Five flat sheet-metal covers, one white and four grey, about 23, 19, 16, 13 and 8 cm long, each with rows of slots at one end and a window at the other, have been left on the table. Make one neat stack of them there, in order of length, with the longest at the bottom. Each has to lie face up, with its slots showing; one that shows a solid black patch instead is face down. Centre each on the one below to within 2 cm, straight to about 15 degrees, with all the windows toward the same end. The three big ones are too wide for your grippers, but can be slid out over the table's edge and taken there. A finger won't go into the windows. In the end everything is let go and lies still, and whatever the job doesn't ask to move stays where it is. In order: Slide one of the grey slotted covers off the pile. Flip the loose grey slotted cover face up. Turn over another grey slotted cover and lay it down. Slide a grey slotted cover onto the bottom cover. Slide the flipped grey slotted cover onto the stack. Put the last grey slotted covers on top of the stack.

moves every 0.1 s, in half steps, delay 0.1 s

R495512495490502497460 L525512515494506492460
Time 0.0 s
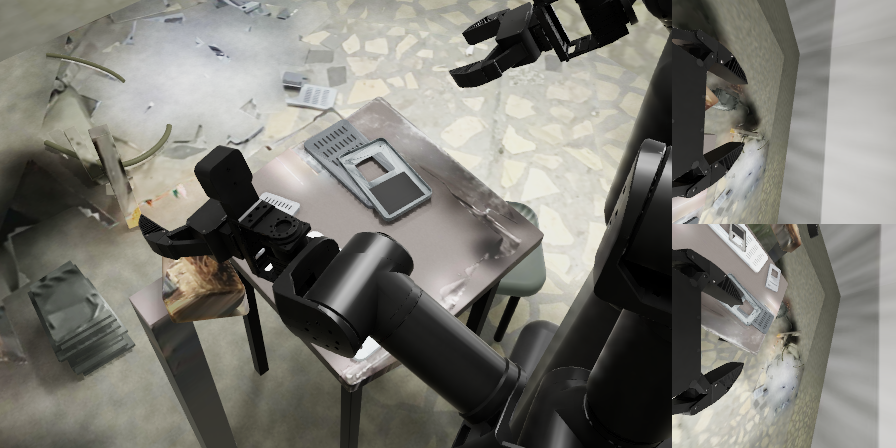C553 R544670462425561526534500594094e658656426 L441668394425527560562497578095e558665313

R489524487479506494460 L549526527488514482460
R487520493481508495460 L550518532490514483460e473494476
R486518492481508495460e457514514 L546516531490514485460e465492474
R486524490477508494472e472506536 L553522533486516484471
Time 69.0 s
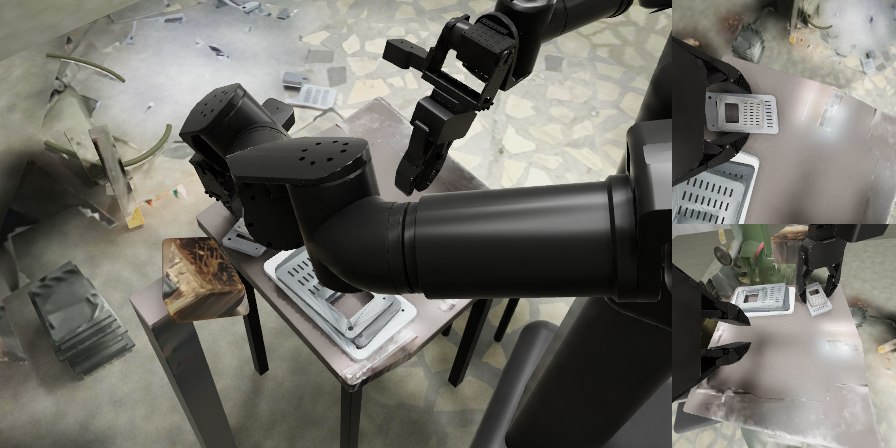C553 R528694415469591471566542561029e621638475 L470718417511598517585500447067e501616341

L500498500500500500492
L498480499500500500492
L499460498
L503440495499496502490
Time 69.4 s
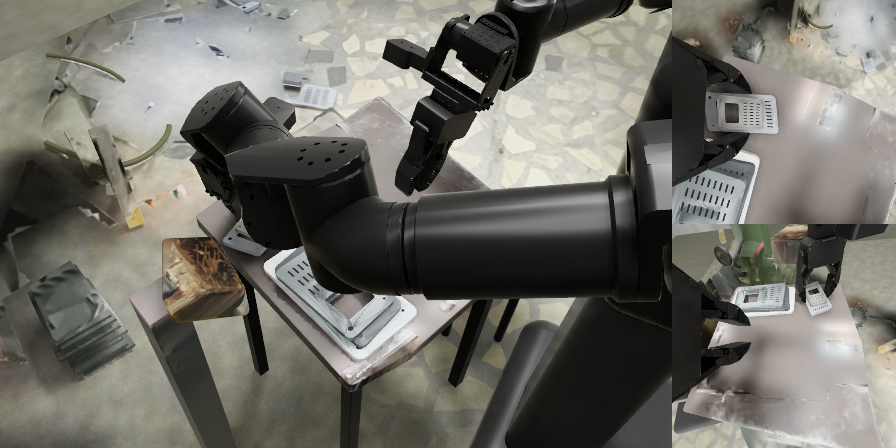C553 R528694415469591471566542561029e621638475 L470716416511598517585499447067e500615340

L513432489501494502490
L531454475501486504490
L542480457498480506490
L549496457498482506490
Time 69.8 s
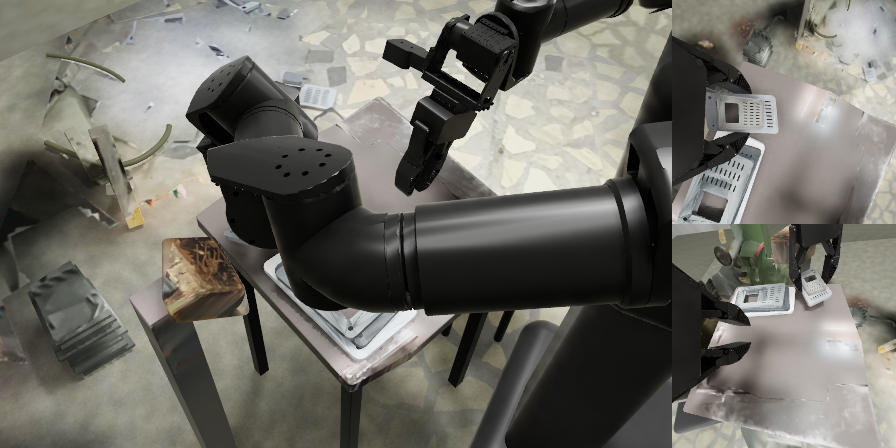C553 R528694415469591471566542561029e621638475 L473707411506598517589502455067e496610331

L549496457498482506490e502524447
L554496452498478506490e506534446
L552498458501480504490
L530496479502446492490
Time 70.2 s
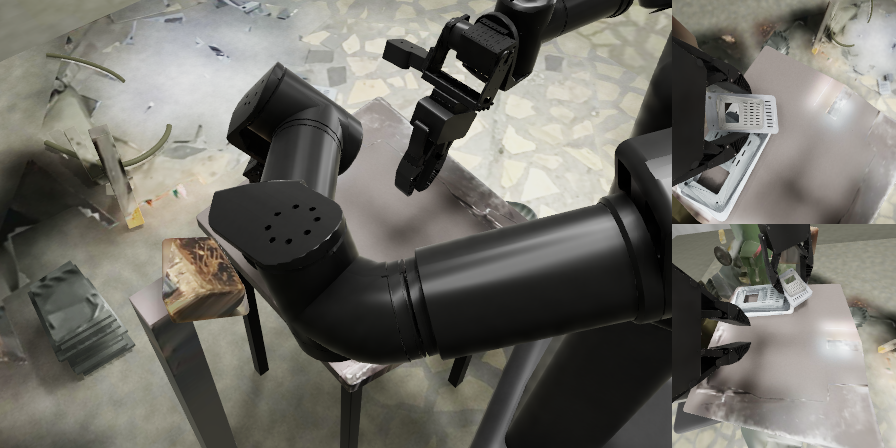C553 R528694415469591471566542561029e621638475 L482707401498599515595506469067e497615322

L511496497504406485490
L506498508506388479490
L510502501505380474490e556588523
L520498472502398484490e552578474
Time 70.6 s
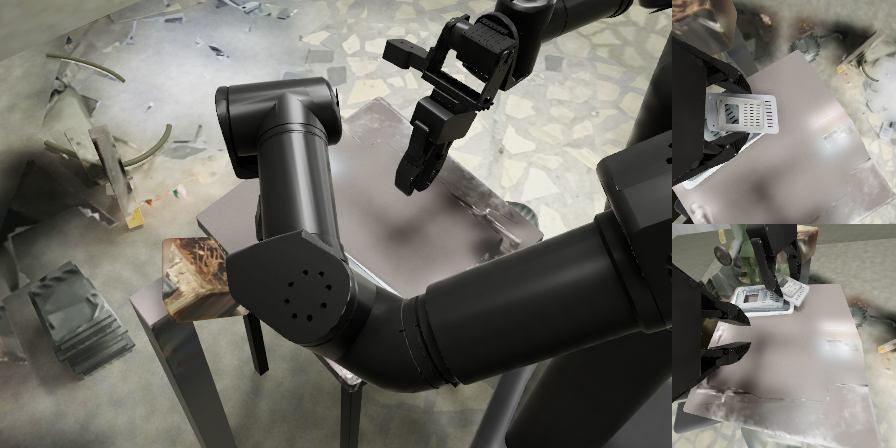C553 R528694415469591471566542561029e621638475 L484707401496599517599501516067e503628322

L543494447503410490490e553574431
L551494424500422494490e551562402
L542496420495440495490e537540406
L541498422493458496490e529522414
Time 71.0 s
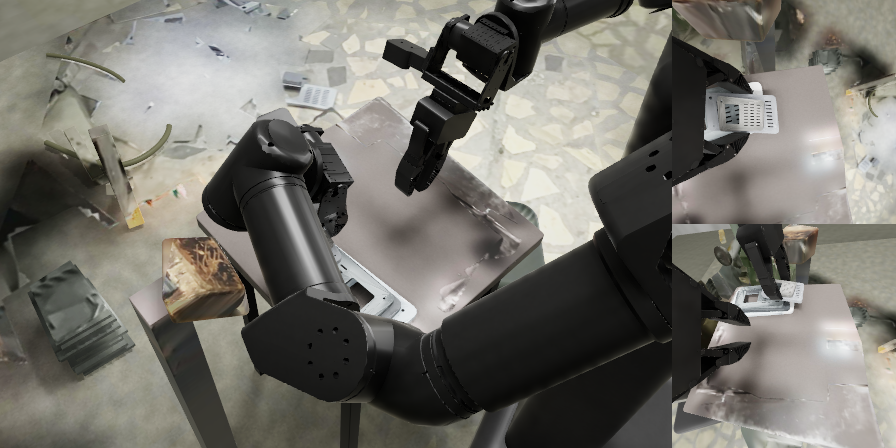C553 R528694415469591471566542561029e621638475 L489706397492598519585497552067e509636316

L536504449498480501490
L529500477501490502490
L522500481501492502490
L514496485501494502490e499488471
